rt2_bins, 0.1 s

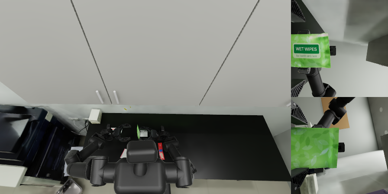R 342 48 172, -3 97 24, 98 7 -16, 88. L 344 96 197, 7 -99 10, -99 -5 16, 108. Camera -97 -40 1403, 55 3 -83, 2 -100 -1

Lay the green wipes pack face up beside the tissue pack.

0 128 128 128 128 128 128 74 128 117 130 129 128 131 0
